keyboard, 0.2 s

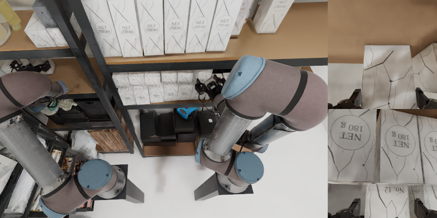R 201 722 602, -24 26 93, -97 0 -25, 87. L -764 796 794, -12 34 93, -99 -1 -13, 88. Camera 876, -1 86 50, 100 2 0

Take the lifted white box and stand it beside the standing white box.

R> a3 f2 w14 i3 j1 L> d6 r7 s23
